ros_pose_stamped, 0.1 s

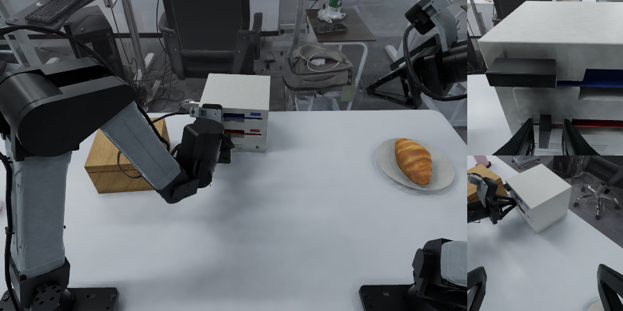R 275 -256 288, 55 63 -55, 75 -66 -2, 97. L 384 54 75, 96 -11 -27, -11 -99 2, 25. Camera -178 0 563, 70 1 -71, 0 -100 -2
right_pose: {position: {x: 0.2753, y: -0.2558, z: 0.2876}, orientation: {x: -0.804, y: -0.359, z: -0.430, w: 0.202}}
right_gripper: {position: 0.0966}
left_pose: {position: {x: 0.3840, y: 0.0542, z: 0.0750}, orientation: {x: 0.795, y: -0.039, z: 0.604, w: 0.040}}
left_gripper: {position: 0.0254}

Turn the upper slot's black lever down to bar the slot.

right_pose: {position: {x: 0.2753, y: -0.2556, z: 0.2875}, orientation: {x: -0.803, y: -0.359, z: -0.429, w: 0.203}}
right_gripper: {position: 0.0967}
left_pose: {position: {x: 0.3702, y: 0.0595, z: 0.0712}, orientation: {x: 0.798, y: -0.044, z: 0.601, w: 0.027}}
left_gripper: {position: 0.0258}
